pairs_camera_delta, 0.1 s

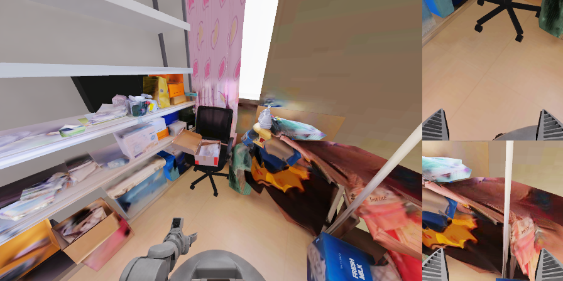R 656 144 284, 39 13 91, 88 24 -41, 119. L -140 495 619, 1 47 88, 100 1 -1, 119. Base. Camera 891, 0 -86 -50

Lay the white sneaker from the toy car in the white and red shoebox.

R: position x=+0 y=+0 z=+0 rotation rx=+0.0 ry=+0.0 rz=+0.1 grip=-1 | L: position x=+0 y=+0 z=+0 | base forward=+10 left=+1 turn_left=+0.3
